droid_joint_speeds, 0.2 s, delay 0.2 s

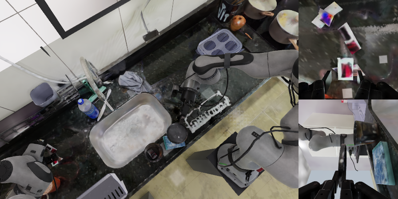R joints 99 -69 -122 -129 1 98 -39, 299 -196 124, -56 82 -3, 2 -3 -100, 10. L joints 10 24 5 -128 -7 158 24, 557 458 44, 11 1 -99, -9 -100 -2, 52. Camera 254 44 1027, 25 -19 -95, -61 -80 0

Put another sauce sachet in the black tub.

[0.00, 0.00, 0.00, 0.00, 0.00, 0.00, 0.00, 1.00, 0.01, 0.00, 0.00, 0.00, 0.00, -0.01, 0.00, 0.41]
